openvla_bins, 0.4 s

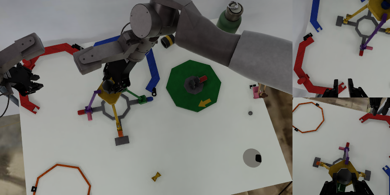R -97 -36 799, -44 48 76, -44 -85 28, 31. L -304 -43 830, 36 8 93, 45 86 -24, 20. Camera 960, 0 -31 -95

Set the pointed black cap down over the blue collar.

127 130 135 128 128 128 0 128 128 128 128 128 128 77
